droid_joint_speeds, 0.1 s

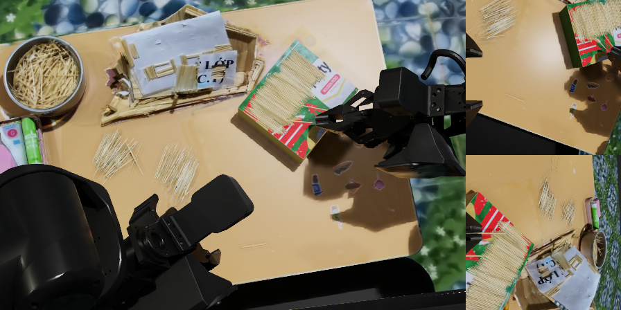R joints -2 -31 31 -66 -3 -14 50, 358 -139 70, 19 80 -57, 97 -23 1, 0. L joints -23 47 -69 -130 60 69 24, 217 62 142, 15 -34 -93, -91 -42 0, 44. Camera 154 28 1013, 19 -3 -98, -16 -99 0

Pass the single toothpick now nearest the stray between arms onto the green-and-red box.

[0.15, 0.02, -0.09, -0.09, -0.04, 0.05, -0.31, 1.00, 0.00, 0.04, 0.01, -0.04, 0.02, 0.00, 0.00, 0.57]
